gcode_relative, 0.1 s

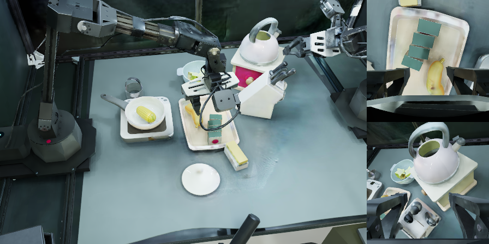R 104 -218 197, 65 50 -57, 34 -86 -37, 62. L 21 40 85, 0 0 -100, -21 98 0, 54. Camera -663 212 786, 67 -10 -73, -14 -99 0

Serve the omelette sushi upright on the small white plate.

T2 G91 G1 X-22.8 Y-11.4 Z-2.2 A0.1 B0.1 C0.2 S54.8
